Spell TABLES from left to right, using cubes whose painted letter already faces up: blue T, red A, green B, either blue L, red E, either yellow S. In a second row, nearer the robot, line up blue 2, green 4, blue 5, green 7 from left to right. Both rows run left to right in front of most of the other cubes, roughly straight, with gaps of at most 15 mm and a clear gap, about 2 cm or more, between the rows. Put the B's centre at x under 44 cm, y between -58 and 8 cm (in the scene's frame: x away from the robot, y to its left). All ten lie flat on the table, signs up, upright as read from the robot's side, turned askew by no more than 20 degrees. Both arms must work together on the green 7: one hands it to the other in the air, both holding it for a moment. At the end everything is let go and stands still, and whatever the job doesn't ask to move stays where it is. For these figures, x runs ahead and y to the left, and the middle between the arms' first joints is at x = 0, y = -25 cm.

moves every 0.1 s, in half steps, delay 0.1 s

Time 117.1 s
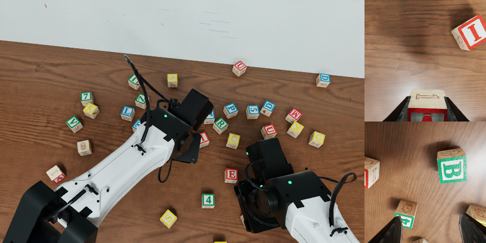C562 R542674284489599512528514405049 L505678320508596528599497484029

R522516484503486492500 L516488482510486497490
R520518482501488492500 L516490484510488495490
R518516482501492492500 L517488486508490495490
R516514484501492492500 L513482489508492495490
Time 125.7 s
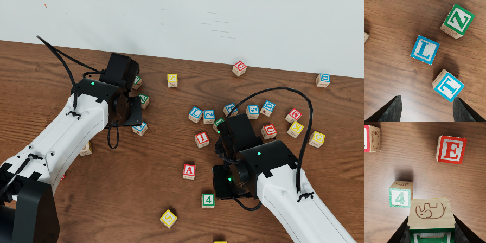C562 R532671296495599511599504515029 L467675344499593537599497511048

R467504536501438490490 L436476559506500501500
R467506536501438492490 L435478557504498500500
R469508533501438492490 L435478557506498499500
R469510531501438492490 L434480559506498499500
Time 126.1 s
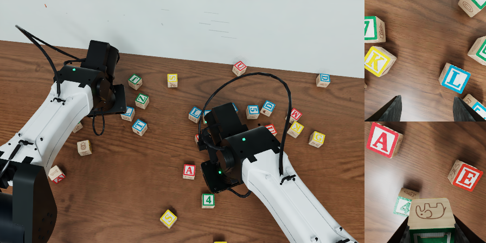C562 R528672301496599509591500541029 L457675352496593537599498514048

R471512529501438492490 L434482557506498501500
R472514525501436492490 L434484557506498501500
R474514525501436492490 L437494553506498501500
R478514520501440492490 L443500548506500501500
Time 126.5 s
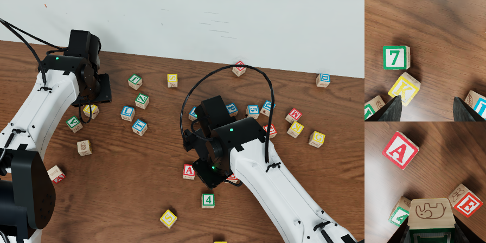C562 R524673305496600508576498565029 L446677360494593537598499518048

R484512516501454494490 L457496535
R487510511499458494490 L465496530504500500500
R487510511500462496490 L469492529
R487510511502466496490 L471492529506500499500
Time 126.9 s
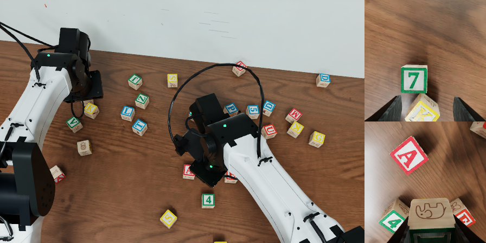C562 R522675307497600508561496579029 L440680365493592537598500519048

R487510509500470496490 L470492523
R487508509500474498490 L474490521
R487512511500464496490 L482482518506502499500
R487516509500454496490 L487478513506502499500
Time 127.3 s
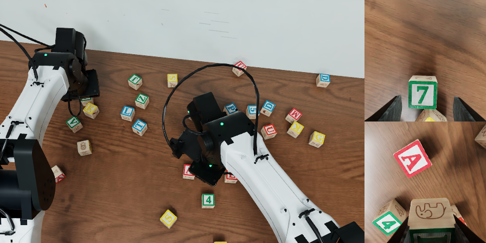C562 R521675308497600508550495586029 L437683367492592537598500520048

R487518509499446494490 L489476513506502499500
R487518509499440494490 L491476513506502499500
R487516509500438496490 L491476513506502499500
R489516507500436496490 L491476513506502499500
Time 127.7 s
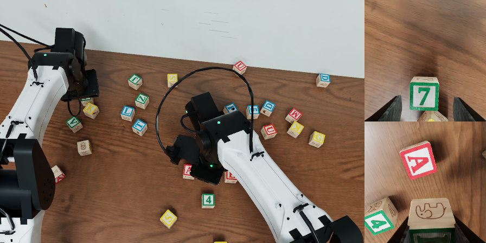C562 R521677309498600507530494595029 L437683367492592538598500520048

R490512505500452498490 L491480509
R491510507500468498490 L492488503
R491508507500482500490 L496494500
R491508507500488500490 L500496500
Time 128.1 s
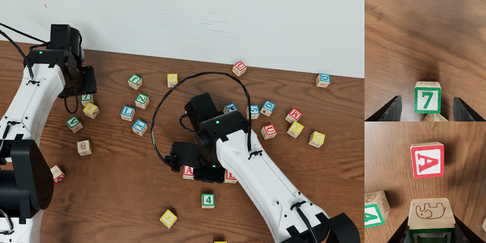C562 R520678309499600506510494599029 L435680368492592539598500520048

R492506505500492500490 L502496502
R492506505500492500490
R492506505
R494504503
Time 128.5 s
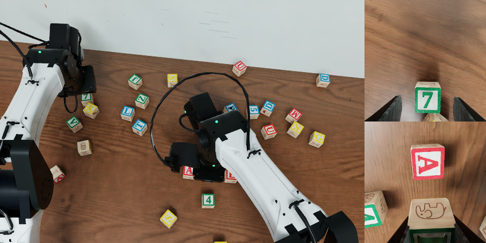C562 R520679310499600506507494600029 L435680369493591540598499519048

R496500502
hold
hold
hold
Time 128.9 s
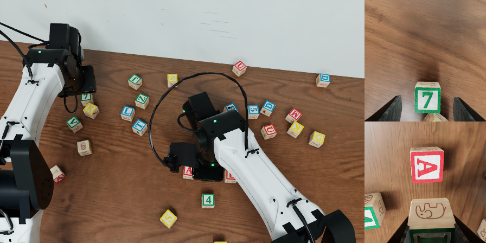C562 R520679310499600506505494600029 L435680369493591540598499519048

hold
R500522500496502500490 L501520494496500498500
R500538500494502499490 L501536492492500499500
R500540500494502499490 L501542490490500499500
R502536498494502499490 L501550490490500499500
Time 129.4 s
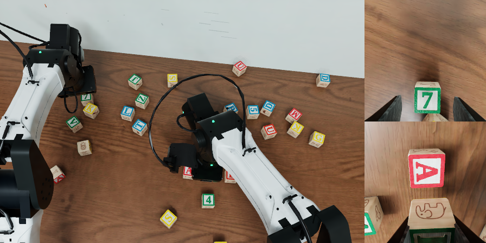C562 R519682310499600505505495600029 L435681368493592539598499519048

R500528498496502498490 L501542492492500501500
R502528496494502499490 L499534494494500501500
R501526494494502499490 L500534496494500501500
R500520496 L502532496
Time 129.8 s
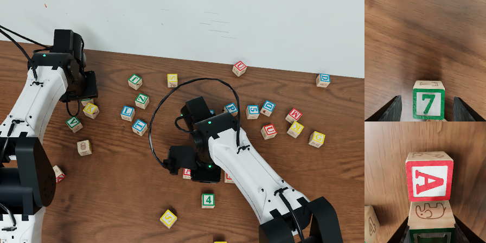C562 R520687310500600502505498600029 L435686367493593535598500519048

R500514498 L500530500
R500516498498502500490 L500522504
R500520496 L501522508
R501522494494502499490 L499520510
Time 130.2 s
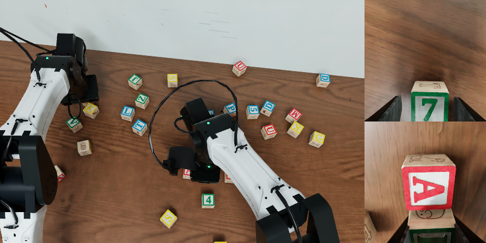C562 R519689311500600502505498600029 L435690367493594533598501519048

R501516494 L499514510
R501508494 L501506510
L501502510
R500500496 L501502508
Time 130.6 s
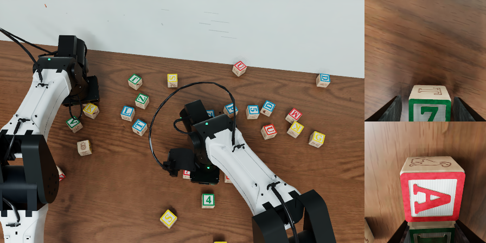C562 R520691310501600500505500600029 L435692367493594532598501519048

R500500496 L501504506
L500506504
L500506504
L500506500
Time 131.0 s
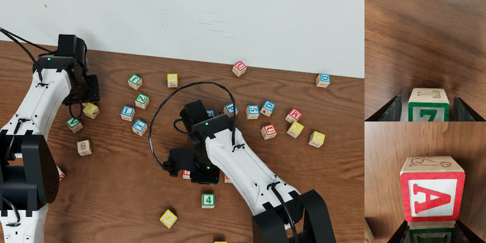C562 R520691310501600500505500600029 L435691368493594534598500519048

L500506500
hold
hold
hold
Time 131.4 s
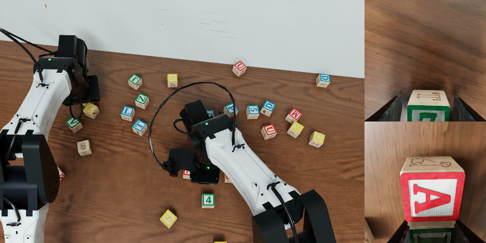C562 R520691310501600500505500600029 L435692368493594533598501519048

hold
hold
R500500500500500500522 L500500500502500500471
R500500500500500500522 L500498500502500500471
R500500500500500500514 L501502494500500500486
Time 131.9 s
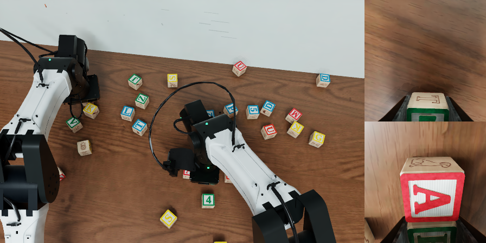C562 R519691310501600500506500600043 L435692369493593535598500519031

L501504490498500500490
L501502490498500500490
L499502490498500500490
R498482502504500502500 L499502492
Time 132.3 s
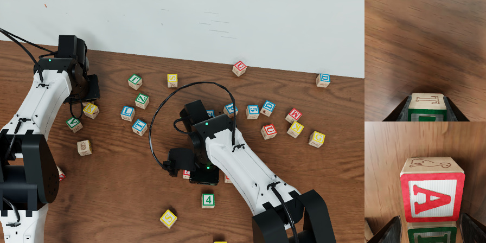C562 R519691310501600500506500600050 L435692369493593536598500519029

R498462502508500503500 L499502492
R498442504513500505500 L500478496502500500490
R498422504515500507500 L500454502506500499490
R498406504519500508500 L501426506510500499490
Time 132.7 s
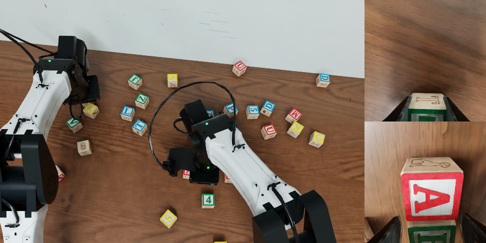C562 R519690310501600501506499600050 L435692368493593535598500519029

R498400504519500508500 L501398510516500500490
R499410510519502508500 L500380518522500500490
R500422516519504508500 L500370522526500499490
R498436538519512510500 L511392491522502500490
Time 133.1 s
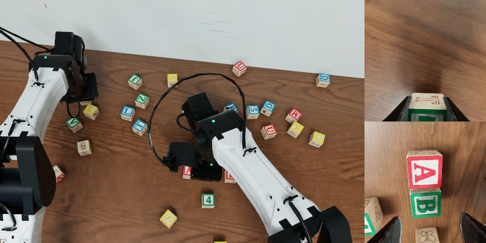C562 R519680311498600507506493600050 L435685367493593536598500519029

R497442553521518510500 L520418460516506500490
R496448561519522512500 L526436443512508501490
R501468564517524510500 L534446440512510499490
R505486568513526511500 L542450441512512499490
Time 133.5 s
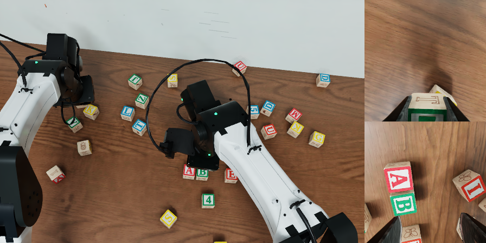C562 R516672318494598516513484598050 L437679358493592539598500518029

R509502567509526509500 L542454437512514499490
R513504547505520508500 L531454465512510499490
R511500549507520507500 L531456465512510499490
R508496559511522509500 L532460459512510499490
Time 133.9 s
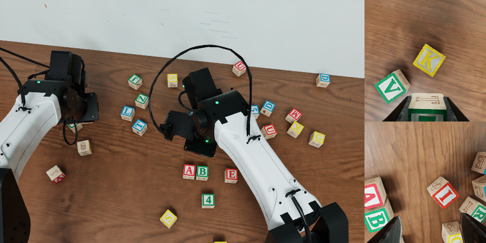C562 R515672327491597521523481595050 L442677346495592539599499513029

R505496572511524511500 L538462440512512499490
R511502551507520507500 L533458466514510499490
R511504549507520509500 L533458466514510499490
R510504555509520509500 L532464461512510499490
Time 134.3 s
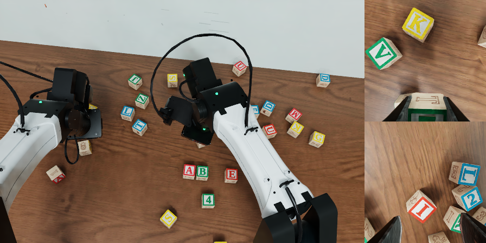C562 R514672335489596527532478592050 L446676335497592539600499508029

R509504567511524513500 L538470442510512499490
R513506551507520509500 L531466469512508499490
R515510547505520510500 L529470469512508497490
R511510551507520509500 L530476461512508497490
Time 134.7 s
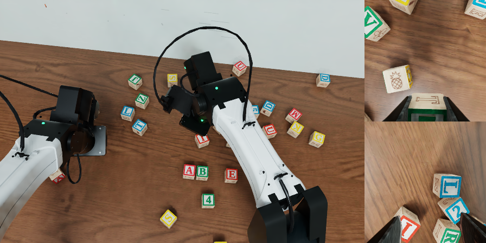C562 R513673343487594532541476588050 L450676325499592539600499503029

R509512551509520511500 L533482448510510497490
R512512543507518509500 L531478467512508497490
R515512533505516508500 L524484481512506497490
R515510531505514508500 L521492490512504497490
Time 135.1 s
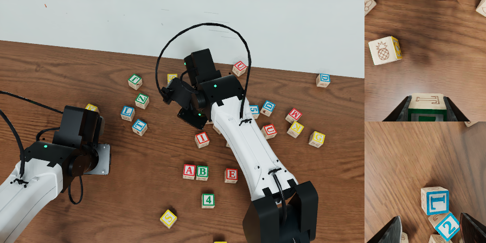C562 R513676349485592536549475584050 L454677315501592540600499498029

R515510527505512508500 L519496490510502497490
R516510522505512506500 L517492494510502497490
R516510518502510504500 L514486501512502497490
R518514514500510502500 L515484505512500497490
